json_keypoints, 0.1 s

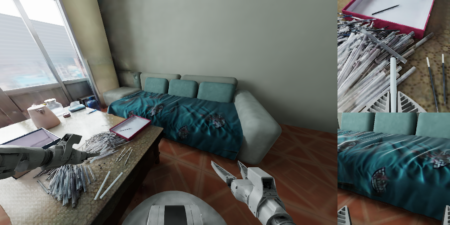R 333 -257 133, 93 0 -37, 0 -100 0, 119. L 430 458 91, 65 -11 -75, -15 -99 2, 7. Base. Camera 37 23 593, 87 0 -49, 0 -100 -1
{"right": {"points": [221.4, -257.1, 178.5, 332.9, -188.0, 133.5, 332.4, -327.0, 133.5]}, "left": {"points": [352.0, 471.7, 181.5, 427.7, 444.7, 91.4, 431.9, 471.5, 91.0]}, "base": [0.0, 0.0, 0.000]}

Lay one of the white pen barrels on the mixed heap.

{"right": {"points": [221.4, -257.1, 178.4, 332.8, -188.0, 133.3, 332.4, -327.0, 133.3]}, "left": {"points": [365.3, 480.2, 183.8, 441.4, 459.2, 92.8, 444.0, 479.1, 92.6]}}
